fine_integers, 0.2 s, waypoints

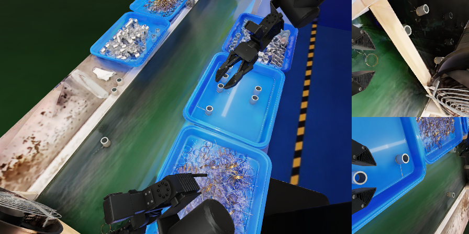R 287 -368 61, 40 66 -63, 86 -51 1, 39. L 447 190 27, 59 49 -64, 64 -77 0, 38. Camera 282 142 596, 18 -49 -85, -94 -34 0
28674,-36765,6088,-21847,-12533,-10429,3869,44667,18991,2729,-24500,-8925,-11552,3836

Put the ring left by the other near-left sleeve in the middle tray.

28751,-34540,8303,-21965,-12542,-10191,4022,45866,20052,1613,-24474,-8972,-11550,3964
